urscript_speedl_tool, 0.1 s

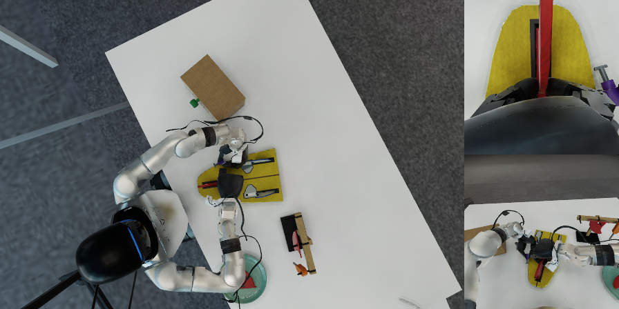R -30 1008 -59, -25 97 -2, -13 -2 99, 6, tips -20 75 119, -21 97 120, -53 48 55. L -39 1001 20, -82 38 -43, 57 62 -54, 16, tips 23 70 120, 27 103 117, 58 47 55. Camera 1049, 0 100 4, 100 0 0

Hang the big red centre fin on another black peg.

speedl(in_tool([0.014, -0.003, -0.023, -0.06, -0.36, 0.02]), a=5) # right
rq_move(255) # right
set_thumb([0.000, 0.000, 0.000]) # right
set_index([0.000, 0.000, 0.000]) # right
set_middle([0.000, 0.000, 0.000]) # right
speedl(in_tool([0.004, 0.000, -0.002, -0.02, 0.00, 0.01]), a=5) # left
rq_move(255) # left
set_thumb([0.000, 0.000, 0.000]) # left
set_index([0.000, 0.000, 0.000]) # left
set_middle([0.000, 0.000, 0.000]) # left
